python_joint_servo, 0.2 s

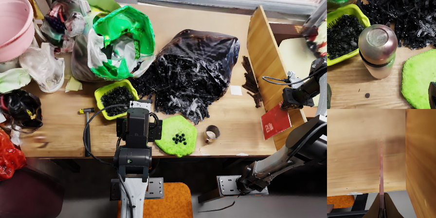R joints -31 97 98 -90 -3 -24, 264 -367 200, 5 3 -100, -12 -99 -3, 3. L joints -3 32 49 -59 0 0, 191 207 219, 74 -4 -67, -6 -100 0, 97. Camera -110 200 854, 48 -10 -87, -4 -99 9
right.servo_j([-0.544, 1.689, 1.717, -1.569, -0.050, -0.418])
right.gripper.move(0.003)
left.servo_j([-0.057, 0.550, 0.849, -1.031, 0.005, 0.003])
left.gripper.move(0.097)

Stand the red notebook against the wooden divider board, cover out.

right.servo_j([-0.611, 1.810, 1.756, -1.572, -0.103, -0.581])
right.gripper.move(0.000)
left.gripper.move(0.098)
